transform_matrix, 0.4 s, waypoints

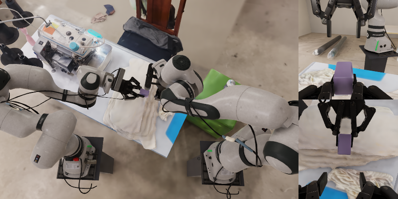R 285 -30 241, 7 22 -97, 99 -14 4, 64. L 296 47 173, -20 -94 -28, -98 21 1, 32. Camera -152 -2 1289, 35 1 -94, 4 -100 0
right matrix: 0.127 0.989 0.074 0.285 0.964 -0.141 0.225 -0.030 0.233 0.043 -0.972 0.241; gripper: 0.064
left matrix: -0.053 -0.978 -0.202 0.296 -0.276 0.209 -0.938 0.047 0.960 0.006 -0.281 0.173; gripper: 0.032

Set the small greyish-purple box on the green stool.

right matrix: 0.172 0.984 0.050 0.296 0.950 -0.179 0.255 0.002 0.260 0.004 -0.966 0.240
left matrix: -0.044 -0.984 -0.172 0.303 -0.250 0.177 -0.952 0.048 0.967 0.002 -0.254 0.186; gripper: 0.000
